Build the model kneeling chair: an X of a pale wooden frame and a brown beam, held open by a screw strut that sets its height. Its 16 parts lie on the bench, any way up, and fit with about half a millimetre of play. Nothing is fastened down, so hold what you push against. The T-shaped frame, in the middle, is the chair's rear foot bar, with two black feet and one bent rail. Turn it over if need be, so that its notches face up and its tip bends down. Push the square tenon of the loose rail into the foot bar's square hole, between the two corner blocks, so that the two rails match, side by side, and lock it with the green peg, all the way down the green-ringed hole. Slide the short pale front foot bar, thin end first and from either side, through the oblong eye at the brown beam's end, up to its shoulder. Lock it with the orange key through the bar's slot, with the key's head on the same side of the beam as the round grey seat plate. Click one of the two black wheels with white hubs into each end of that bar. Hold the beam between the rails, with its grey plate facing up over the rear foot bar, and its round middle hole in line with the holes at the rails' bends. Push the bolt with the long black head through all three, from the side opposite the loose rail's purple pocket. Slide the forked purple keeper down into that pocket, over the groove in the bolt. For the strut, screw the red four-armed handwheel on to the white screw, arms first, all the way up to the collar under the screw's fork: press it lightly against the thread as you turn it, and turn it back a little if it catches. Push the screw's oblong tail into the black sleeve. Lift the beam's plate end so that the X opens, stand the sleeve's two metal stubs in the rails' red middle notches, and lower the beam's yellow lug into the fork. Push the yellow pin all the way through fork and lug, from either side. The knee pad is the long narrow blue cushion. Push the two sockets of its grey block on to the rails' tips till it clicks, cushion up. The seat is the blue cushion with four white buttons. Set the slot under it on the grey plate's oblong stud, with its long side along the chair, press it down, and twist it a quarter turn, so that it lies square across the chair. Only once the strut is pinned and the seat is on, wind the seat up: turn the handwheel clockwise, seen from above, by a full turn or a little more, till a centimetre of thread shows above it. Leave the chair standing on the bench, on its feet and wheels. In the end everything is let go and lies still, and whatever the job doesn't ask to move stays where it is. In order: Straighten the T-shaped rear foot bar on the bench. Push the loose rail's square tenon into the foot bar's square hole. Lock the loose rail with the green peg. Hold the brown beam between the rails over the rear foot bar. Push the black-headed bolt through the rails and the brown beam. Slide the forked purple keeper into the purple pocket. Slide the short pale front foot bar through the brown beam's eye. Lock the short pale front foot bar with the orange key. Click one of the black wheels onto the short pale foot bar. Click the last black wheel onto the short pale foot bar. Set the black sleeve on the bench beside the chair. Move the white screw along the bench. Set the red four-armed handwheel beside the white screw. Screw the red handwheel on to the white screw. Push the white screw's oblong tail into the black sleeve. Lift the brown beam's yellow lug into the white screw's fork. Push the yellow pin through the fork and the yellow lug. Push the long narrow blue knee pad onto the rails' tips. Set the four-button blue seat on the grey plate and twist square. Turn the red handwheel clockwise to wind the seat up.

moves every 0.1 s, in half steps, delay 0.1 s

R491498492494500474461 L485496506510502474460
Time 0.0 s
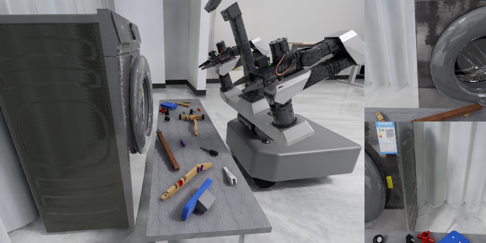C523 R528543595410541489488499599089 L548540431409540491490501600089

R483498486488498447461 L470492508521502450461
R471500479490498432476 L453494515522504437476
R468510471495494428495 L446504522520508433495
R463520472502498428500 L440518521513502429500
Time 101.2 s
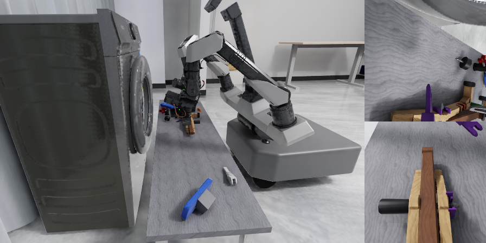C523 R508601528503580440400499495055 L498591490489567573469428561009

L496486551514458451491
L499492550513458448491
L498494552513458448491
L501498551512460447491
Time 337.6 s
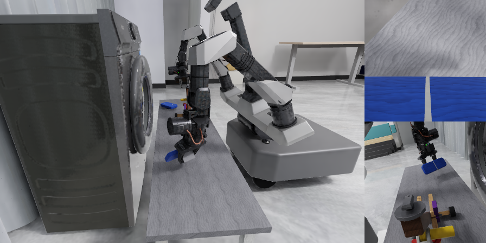C523 R504566556506546412400505496030 L501604422478591537583497556053

R513494493498496508500 L494486628526524515490
R504498498 L493490630526526515490
L495494631526526515490
L502494630528526511490
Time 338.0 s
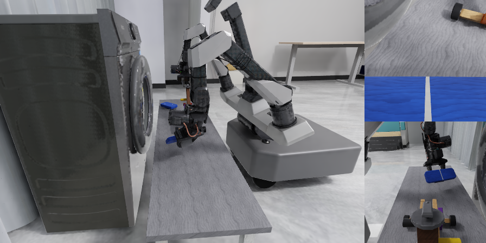C523 R506565555506545411400500494030 L500602444477581554591498542053

L513492631529528510490
L521486629529528510490
L529482627530528508490
L540478624531528506490
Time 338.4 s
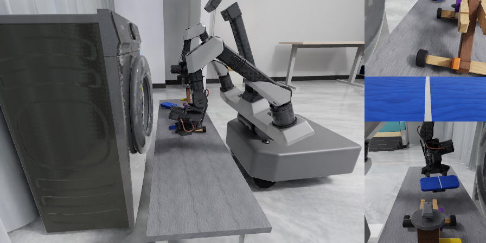C523 R506565555506545411400501494030 L503600473484565574598498522053

L544474621530528508490
L538478595522522506490
L527484570515514502490
L513490535507506499490
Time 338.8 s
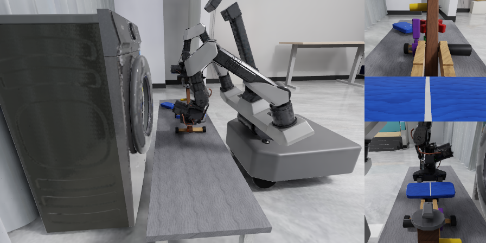C523 R506565555506545411400501494030 L509596491493553584600499508053

L505496512
L501498503
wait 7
R502512480
R502522464
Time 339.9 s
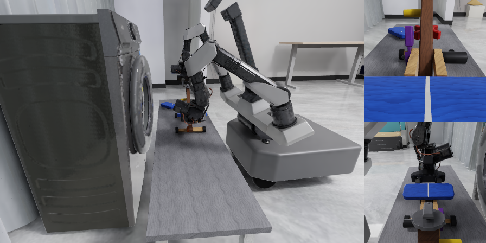C523 R505566554505546411400501495030 L510596493495551586600499507053

R508520465500498500500
R509518473
R507516476
R506514478
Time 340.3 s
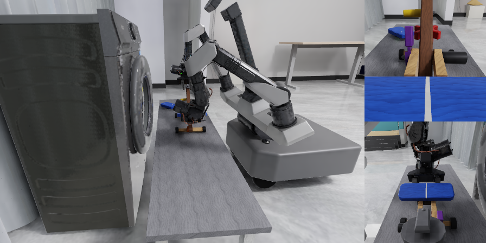C523 R506569548505546411400500495030 L510596493495551586600499507053

R506512481
R504510484
R505510487
R505510487
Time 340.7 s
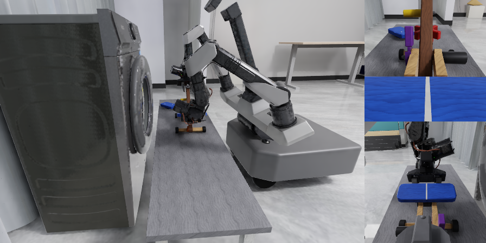C523 R506570545505546411400500494030 L510596493495551586600499507053

R505510487
R503508490
R503506495
R501504498
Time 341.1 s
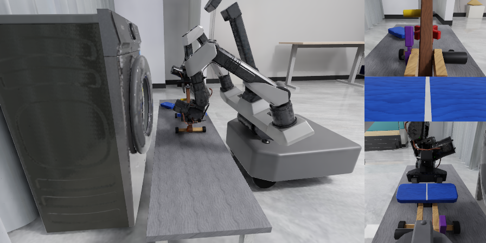C523 R506572542505546411400501494030 L510596493495551586600499507053

hold
hold
R502502501500502500470
R502502501500502500470
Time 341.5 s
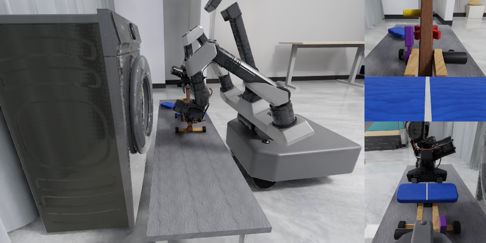C523 R506572542505545411400501494026 L510596493495551586600499507053

R502502501500500500479
R502502501501500498479
R500500500501500498479
hold
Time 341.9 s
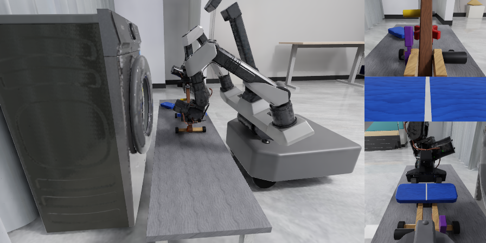C523 R506572542505545411400500495022 L510596493495551586600499507053

hold
hold
hold
L498496499502500501490
L497492498505500503490
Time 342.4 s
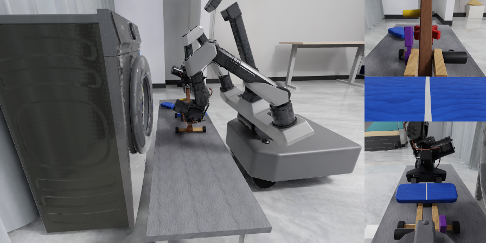C523 R506572542505546411400501495022 L510595494495551586600499507053

L496494502
L494498506
L496500502
hold
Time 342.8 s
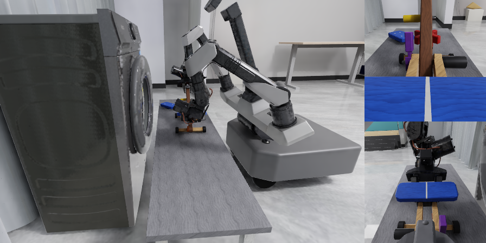C523 R506572542505546411400501495022 L510594494495549587600500506053

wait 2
L498502503
L500502509
L500500512
L499500513
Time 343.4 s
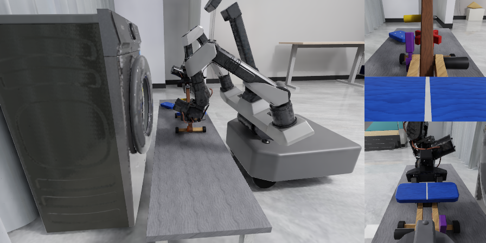C523 R506572542505546411400501495022 L510594495494549587600500507053

L498500512
L498500512
L500500509
L500500504
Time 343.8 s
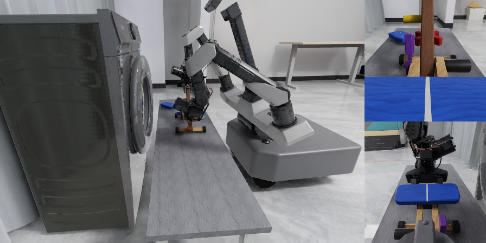C523 R506572542505546411400501495022 L509594497494550587600500507053

L500500504
L500500504
L500500504
hold
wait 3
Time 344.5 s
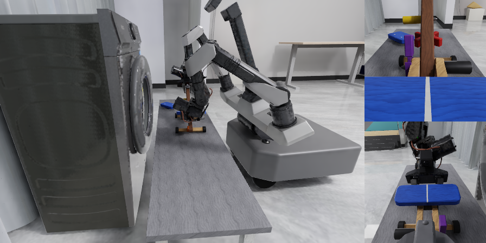C523 R506572542505546411400501495022 L509594498494549587600500507053

hold
L501500503494500499490
L501500507489500499490
L501502510496494500490
L503502511507490499490
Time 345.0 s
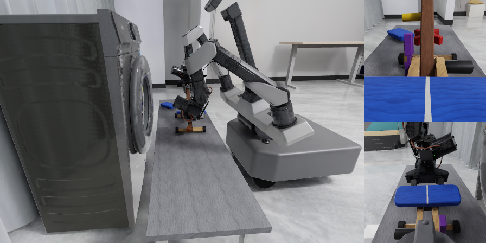C523 R506572542505546411400501495022 L509594499493552585600500509053

L502502508512498502490
L500502509512510502490
L500502512503514499490
L499500513493514501490
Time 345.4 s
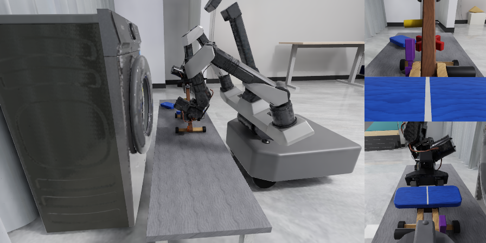C523 R506572542505546411400501495022 L509594500494547588600500507053

L502500517488504500490
L502500517487492499490
L503500511496488500490
L504502509506488501490
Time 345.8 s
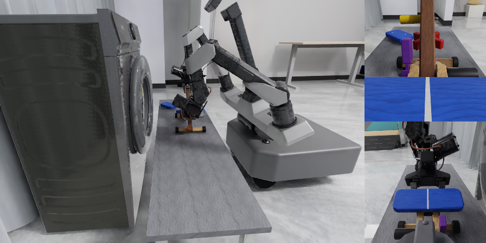C523 R506572542505546411400501495022 L508594503493552585600500508053

L503504511512498500490
L499502513513508501490
L499502513503514502490
L502502513493516501490
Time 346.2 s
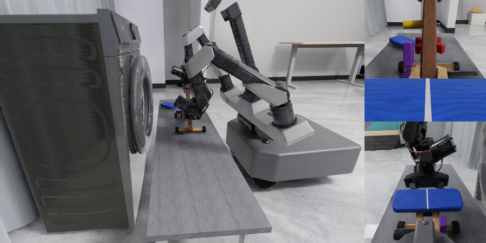C523 R506572543505546411400501495022 L508594504494546588600500506053

L502500513487504499490
L505502512487492499490
R502502497 L505502512497490501490
R504502498 L503502511508490502490
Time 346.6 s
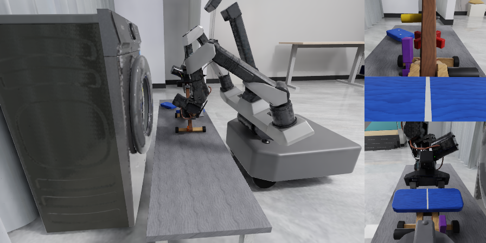C523 R506572543505546411400501495022 L508594504493553585600499509053

R505502496 L503502511508500502490
R505502496 L501502510503508502490
R505502496 L500500509501508503490
R505502496 L500500509
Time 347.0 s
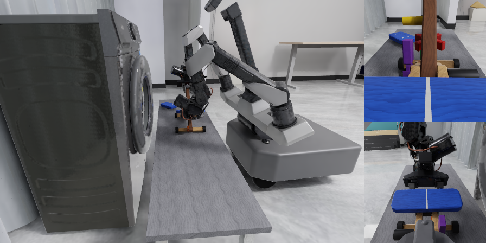C523 R506571543504546411400500495022 L508594504493550586600500508053

R503502495 L501500510
R503502495 L501500510
R505502496 L501500510
R505502496 L502500508
R505502496 L502500508
R505502496 L501500510
R505502496 L501500510
R505502496 L502500508
R505502496 L501500510
R505502496 L501500510
R505502496 L501500510
R505502496 L502502504
R505502496 L505502498
R505502496 L507504492500502500490
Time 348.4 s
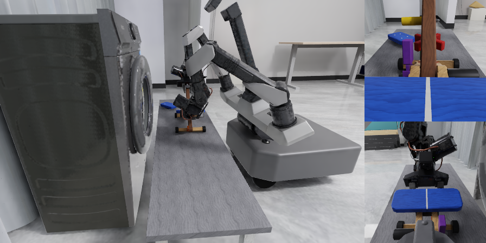C523 R506572543504546411400500495022 L508594504493550587600500508053

R505502496 L507504492
L505504496
L504502498
L504502498
